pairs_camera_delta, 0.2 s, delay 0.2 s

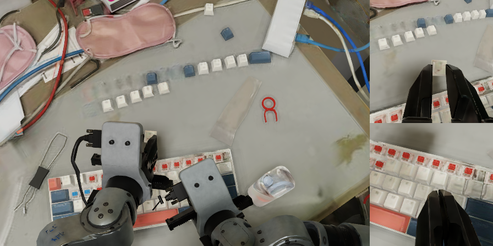R 10 99 673, -36 -35 86, 89 -40 21, 0. L -55 26 653, 21 -57 79, 98 9 -20, 13. Camera 715, 0 -29 -96

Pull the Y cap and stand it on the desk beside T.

R: position x=+3 y=+3 z=+3 rotation rx=-0.9 ry=+1.1 rz=-0.8 | L: position x=+23 y=-50 z=+22 rotation rx=+0.3 ry=+0.1 rz=-0.4 grip=-13
